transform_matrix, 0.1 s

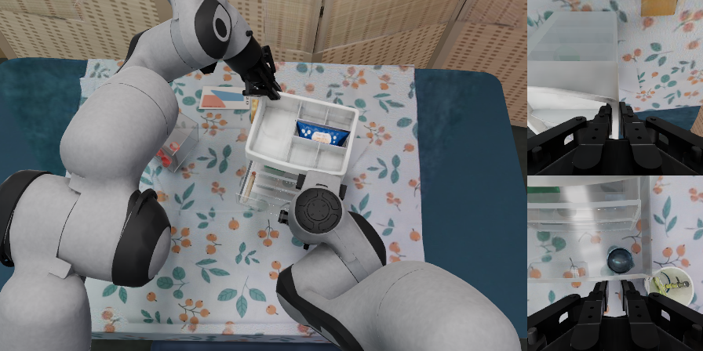R 409 -130 155, 26 -4 -96, -19 -98 -1, 15. L 679 -32 252, -10 -54 -84, 98 -19 0, 8. Camera 59 -50 1142, 42 2 -91, 8 -100 1
right matrix: 0.947 -0.188 0.261 0.409 -0.183 -0.982 -0.042 -0.130 0.264 -0.008 -0.964 0.155; gripper: 0.015
left matrix: 0.159 0.982 -0.101 0.679 0.822 -0.189 -0.537 -0.032 -0.546 0.002 -0.837 0.252; gripper: 0.008

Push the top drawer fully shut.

right matrix: 0.935 -0.188 0.300 0.441 -0.180 -0.982 -0.053 -0.136 0.305 -0.004 -0.952 0.153
left gripper: 0.000
